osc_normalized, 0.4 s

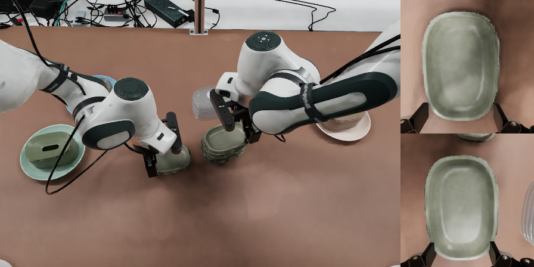R 440 -133 76, -1 -1 -100, 93 37 -1, 75. L 364 148 9, -1 0 -100, -98 -22 1, 88. Camera 0 0 802, 51 0 -86, 1 -100 1

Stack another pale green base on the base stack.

[0.002, 0.000, -0.004, -0.004, 0.007, 0.006, -0.48, 0.000, 0.000, 0.000, 0.000, 0.000, 0.000, -1.00]
